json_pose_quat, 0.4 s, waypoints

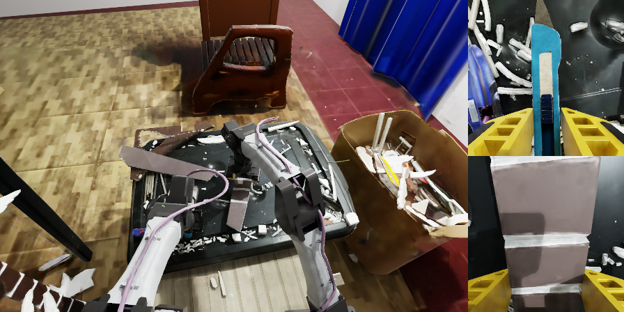R 436 -18 43, 10 -4 -99, -22 -98 2, 58. L 278 164 60, 38 -1 -92, -7 -100 -2, 24. Camera -59 43 785, 63 -4 -78, -6 -100 0
{"right": {"position": [0.436, -0.018, 0.043], "rotation": [0.015, 0.992, -0.110, 0.053], "gripper": 0.058}, "left": {"position": [0.278, 0.164, 0.060], "rotation": [0.002, -0.980, 0.034, -0.195], "gripper": 0.024}}

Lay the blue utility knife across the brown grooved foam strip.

{"right": {"position": [0.391, -0.041, 0.055], "rotation": [0.020, 0.969, -0.239, 0.053], "gripper": 0.053}, "left": {"position": [0.283, 0.140, 0.106], "rotation": [0.001, -0.978, -0.010, -0.208], "gripper": 0.019}}
